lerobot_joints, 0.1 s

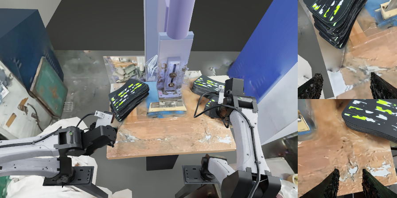R joints -11 58 57 -65 0 0, 219 -351 168, 39 -7 -92, -18 -98 0, 30. L joints -74 55 39 -42 -38 -45, 166 118 142, 71 -22 -67, -30 -95 0, 58. Camera -176 -43 853, 57 -1 -82, -1 -100 0
{"right_j1.pos": -10.6, "right_j2.pos": 57.7, "right_j3.pos": 56.5, "right_j4.pos": -65.0, "right_j5.pos": 0.2, "right_j6.pos": -0.4, "right_grip.pos": 32, "left_j1.pos": -73.6, "left_j2.pos": 55.3, "left_j3.pos": 39.1, "left_j4.pos": -42.0, "left_j5.pos": -38.2, "left_j6.pos": -45.2, "left_grip.pos": 62}

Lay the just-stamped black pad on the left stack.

{"right_j1.pos": -10.6, "right_j2.pos": 57.7, "right_j3.pos": 56.5, "right_j4.pos": -65.0, "right_j5.pos": 0.2, "right_j6.pos": -0.4, "right_grip.pos": 31, "left_j1.pos": -74.0, "left_j2.pos": 55.2, "left_j3.pos": 40.1, "left_j4.pos": -44.0, "left_j5.pos": -40.4, "left_j6.pos": -46.2, "left_grip.pos": 62}
